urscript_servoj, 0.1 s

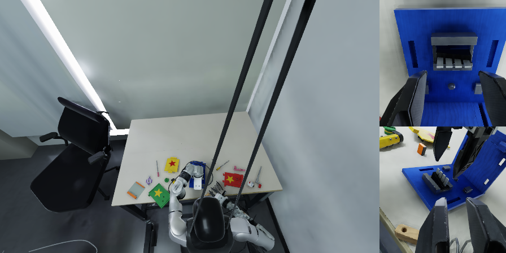R joints 13 -48 25 -35 10 -1 0, 229 -72 82, 77 60 -19, 62 -68 37, 14. L joints -89 16 -65 54 29 -62 -75, 319 7 58, 11 -2 -99, 15 99 0, 44. Camera -77 75 1094, 65 -4 -76, -9 -100 -2
servoj([0.2188, -0.8449, 0.4402, -0.6097, 0.1772, -0.0161, -0.0074]) # right
rq_move(212) # right
servoj([-1.5513, 0.2874, -1.1430, 0.9368, 0.5072, -1.0860, -1.3119]) # left
rq_move(117) # left

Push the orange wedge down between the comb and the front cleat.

rq_move(214) # right
servoj([-1.5537, 0.2930, -1.1372, 0.9249, 0.4938, -1.0743, -1.3266]) # left
rq_move(121) # left
